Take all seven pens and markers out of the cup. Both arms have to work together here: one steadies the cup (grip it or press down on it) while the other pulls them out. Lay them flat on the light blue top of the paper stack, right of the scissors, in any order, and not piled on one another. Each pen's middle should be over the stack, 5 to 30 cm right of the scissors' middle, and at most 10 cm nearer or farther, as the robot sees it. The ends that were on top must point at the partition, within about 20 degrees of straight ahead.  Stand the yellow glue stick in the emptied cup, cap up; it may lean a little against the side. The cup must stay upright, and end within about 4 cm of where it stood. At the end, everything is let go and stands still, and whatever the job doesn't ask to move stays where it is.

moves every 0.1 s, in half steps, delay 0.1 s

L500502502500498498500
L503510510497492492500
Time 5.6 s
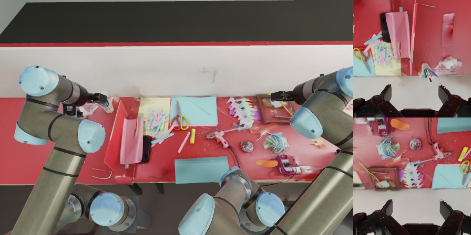C558 R605652365502587550400500503088 L413656367499588547400499499088

L504520522495482484500
L505534536492474479500
L504544548489464471500
L503556556487458465500
L498566564484450457500
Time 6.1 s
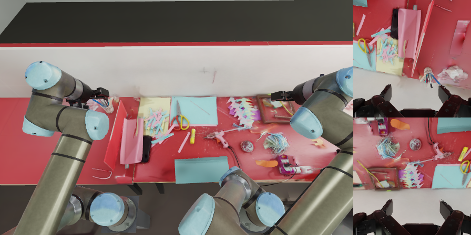C558 R605652365502587550400500503088 L414661372503590543402511484088

L490574569482444453500
L478584574479436450500
L468590575477432448500
L458594574477430444500
L448598569477428442500
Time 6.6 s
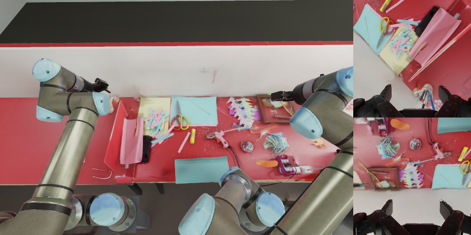C558 R605652365502587550400500503088 L410680390522591534435540435088

L435600564477428440500
L427602555475428440500
L422602545475430440500
L417598535475432442500
L416594524477436444500
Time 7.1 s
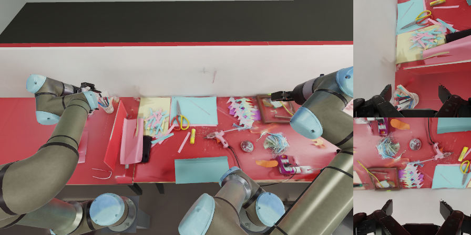C558 R605652365502587550400500503088 L394703403544582536502540408088

L417590511477440446500
L422580505479446450500
L428572498482454453500
L437560494484462459500
L447546491489470467500
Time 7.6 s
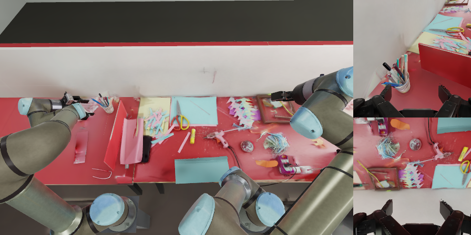C558 R605652365502587550400500503088 L376722405557568546553513416088

L461534493492478477500
L476522496495486486500
L492510497497494494500
hold
hold
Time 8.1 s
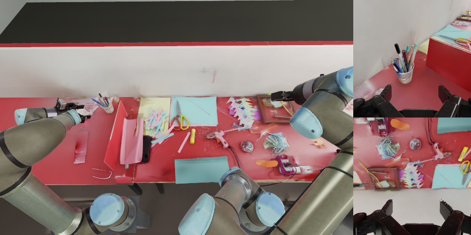C558 R605652365502587550400500503088 L370728404560562551564500423088

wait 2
R499498506
R496494520502494498500
R488486545504486496500
R478480572506478495500
R463478600506470495500
R444478621507466493500
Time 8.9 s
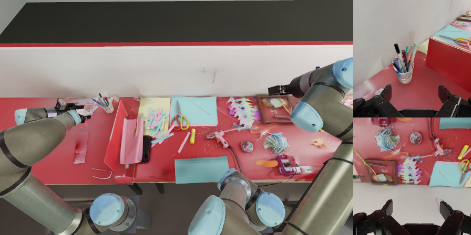C558 R602649374499586552400503493088 L370728403560562551564500423088

R418482644509460491500
R386488659511456493500
R348500670514452495500
R308510670516448495500
R265524663516446495500
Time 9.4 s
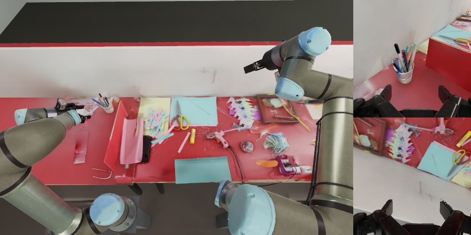C558 R578647409485581556409510461088 L370728403560562551564500423088

R224540645516446497500
R313532585510466499500
R291540563512466501500
R243552549514460501500
R269550541510464501500
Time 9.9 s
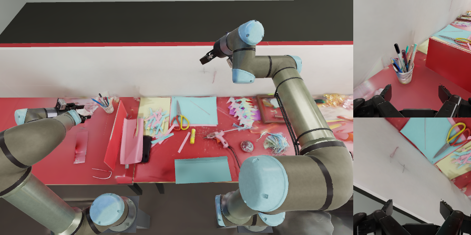C558 R526655434466575557427517433088 L370728403560562551564500423088

R268558510510466501500
R232570484512462505500
R261564481510466503500
R275566456508468503500
R255576427508466505500
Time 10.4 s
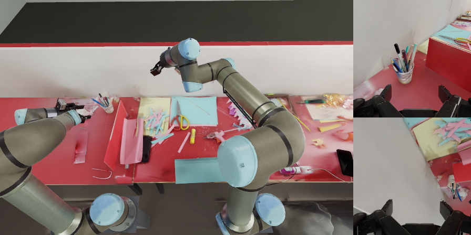C558 R470669435449570550449523417088 L370728403560562551564500423088

R285568431508470505500
R312566420507474505500
R311568402507474505500
R263592362508468505500
R319576377507474505500
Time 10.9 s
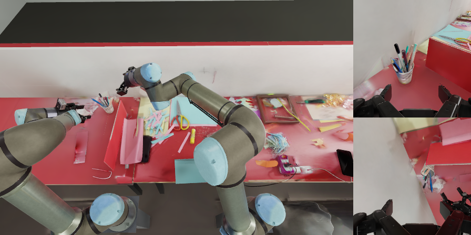C558 R419686414435564541469526409088 L370728403560562551564500423088

R369558401504480504500
R422536439502488504500
R465516471
R493504495
hold
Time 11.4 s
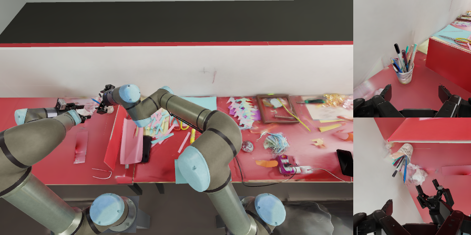C558 R396695398429561535479529406088 L370728403560562551564500423088

hold
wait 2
R497506506500500500460 L505506510502498496500
R491510511500500500460 L510514519503498494500
R487514515500500500460 L514522525505498492500
R487514515498500500460 L514522525505500493500
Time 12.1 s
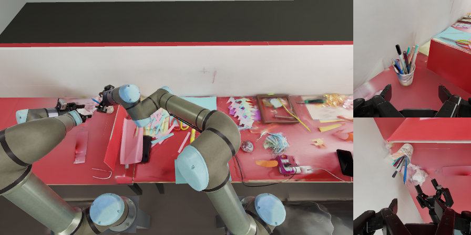C558 R396697399429561535479529406064 L371729405561559552565500424088

R487516513498500500467 L514520525505500493500
R489512513500500500476 L512520521503500494500
R489512513500500500488 L512520523505498493500
R487512513 L512520523505498493500
R485514513 L516520525505498492500
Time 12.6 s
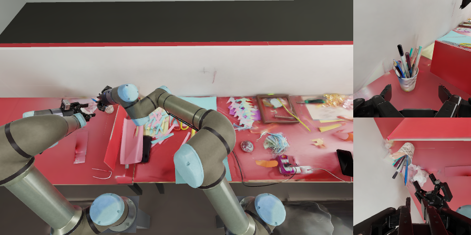C558 R393699402429561534479528406023 L374733411563554556566501425088

R487514515 L516522525505500492500
R487514515 L514520527505500492500
R489514513 L512518523505500493500
R487514513 L512518523503498494500
R487514515 L514520523505498493500
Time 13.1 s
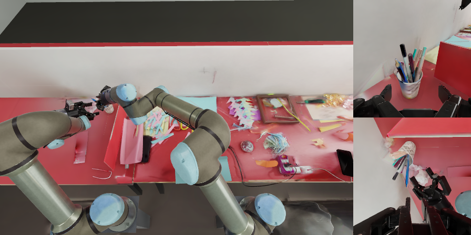C558 R390702405429561534479528406024 L377736416566547558566500425088

R485516515 L514522525505500493500
R487516515 L516522525505500493500
R485516515498502500500 L514520525503500494500
R491512511 L512514517
R489514513 L509512513
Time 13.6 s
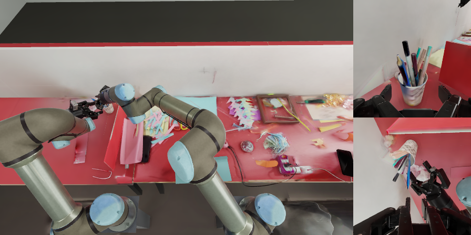C558 R387706408429562534479527406024 L380740421568542561567500426088

R487516515 L513514513502500498500
R482520520 L516518517
R484520520 L516518517
R489514513 L509512511
R489512513 L509512509
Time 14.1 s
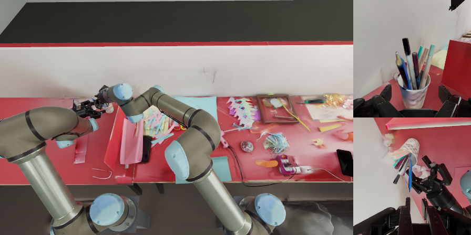C558 R384709411429562534478527406024 L382742424568540561567500426088

R489512511 L509510509
R487516515 L511512511
R489514513 L509510509
R489512513 L509510507
R491512511 L507510507
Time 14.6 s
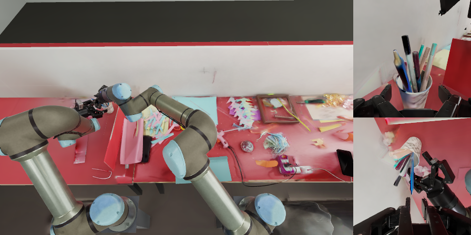C558 R382712414429562534478527406024 L384744426568540561567500426088

R493510509 L505510508
R493508507 L505508506
R493508507 L507508505
R493508507 L507508505
R495508507 L505508506
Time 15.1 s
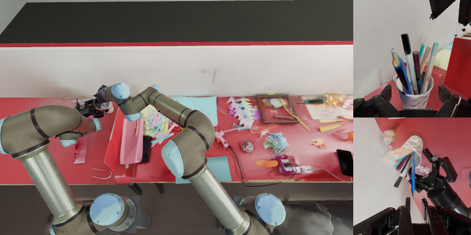C558 R380714416429562534478527406024 L386745427568540561567500426088

R495506507 L504508504
R495506507 L504508504
R497506506 L504508504
R496506504 L504506504
R496506504498502500500 L502506504
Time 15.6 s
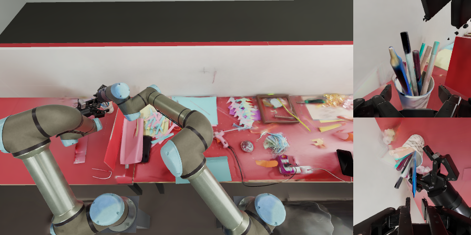C558 R379715417429562534478527406024 L386745428568540561567500426088

R496504504 L502506504
R496506504 L502508504
R496504502 L504506504
R496506502 L504506504
R496504502 L502506504
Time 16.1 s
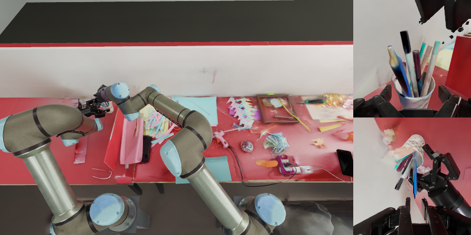C558 R378716418429562534477526406024 L387746429568540561567500426088

R496506502 L502506502
R496504502 L502506502
R496506502 L504506502
R496504504 L504508504
R496504502 L502506502
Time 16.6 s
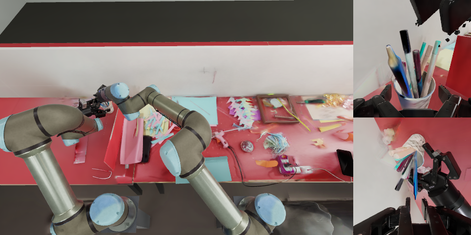C558 R378716419429562534477526406024 L387746429568540561567500426088

L500504502500500500460
L500502500500500500460
L500502500500500500460
L500502500500500500460
L500502500500500500460
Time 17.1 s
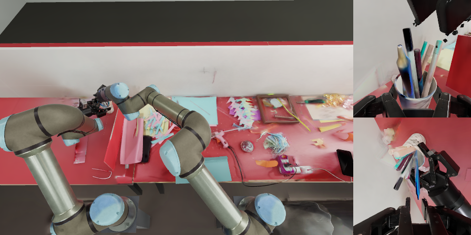C558 R377717419429562534477526406024 L388747429568540561567500426067

L500502500500500500460
L500502500500498500460
hold
hold
hold
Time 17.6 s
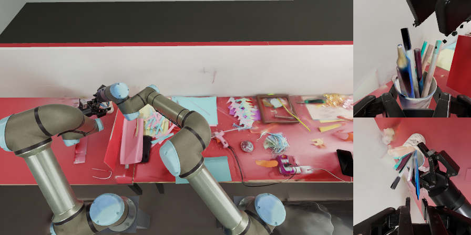C558 R377717419429562534477526406024 L388747429568540562567500426067

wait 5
R494510501502492500500
R490522503504484500500
R486530503504478500500
R487528507502486500500
R481524508
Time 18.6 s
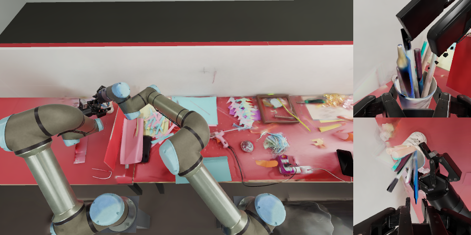C558 R375720419427561529486528405024 L388747429568540562567500426067

R479522512
R479520508
R488512505500500498476
R496506500500500498476
R500500500500500500477
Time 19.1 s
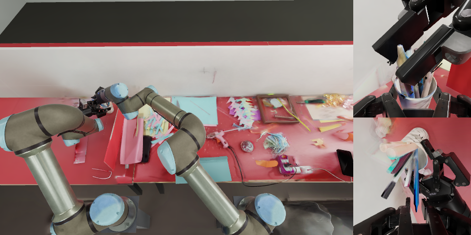C558 R371725421427562528488528405019 L388747429568540562567500426067

R500500500500500500486
R500500500500500500486
R502502500500500500486
hold
hold
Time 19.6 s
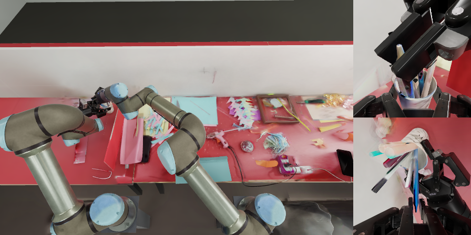C558 R371725421426562528488528405015 L388747429568540562567500426067

hold
hold
R500464496
R499428490
R499398486
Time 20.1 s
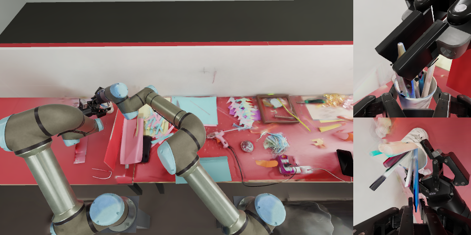C558 R372722420427562528488528405015 L388747429568540562567500426067

R497392484
R501396486
R505398486
R533406485498504498490
R557412483496508498490
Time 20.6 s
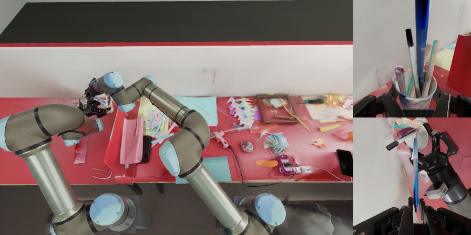C558 R372701417427562528488528405015 L388747429568540562567500426067

R581420483492514497490
R589422486492514497490
R593424486492514495490
R595426484492514497490
R559452489496510498490
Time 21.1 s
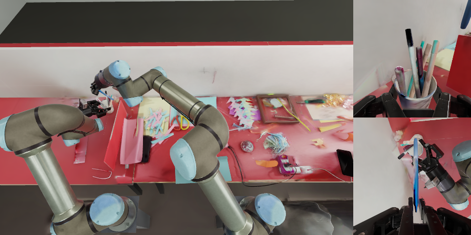C558 R390684413432567530479522405015 L388747429568540562567500426067

R526476496
R500494502
hold
hold
hold
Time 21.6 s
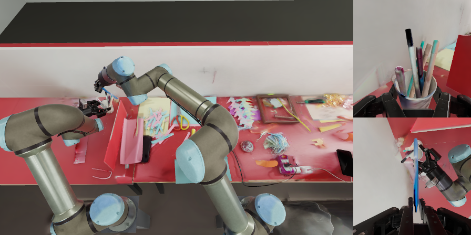C558 R396680412433567532476521405015 L388747429568540562567500426067

hold
R517512513496504498490
R564546547483520491490
R638592590466542483490
R715628620452564476490
R776652620443580473490
R691600573462554481490
R714602553460560479490
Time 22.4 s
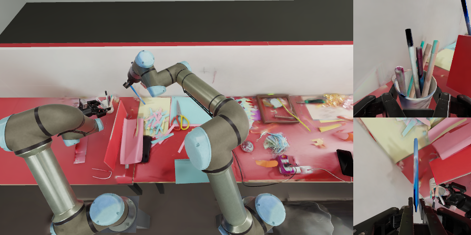C558 R435705433458586530441500419014 L388747429568540562567500426067

R756616536454570476490
R728600530460562479490
R713586501464558479490
R725584480462562475490
R695570481468554479490
